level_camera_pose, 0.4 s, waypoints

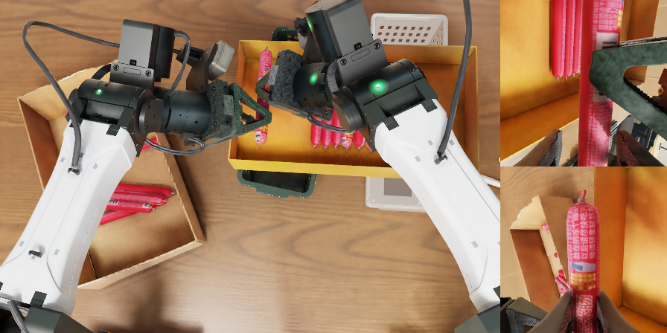R -35 652 257, -66 70 26, 71 70 -7, 16. L -49 653 210, 79 61 8, 62 -79 0, 35. Camera 875, -9 97 22, 100 9 0
R491663314434570526571570493016 L488663303579561508562421500035

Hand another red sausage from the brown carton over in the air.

R496659312437573526574567493010 L476657303575566507566427482036
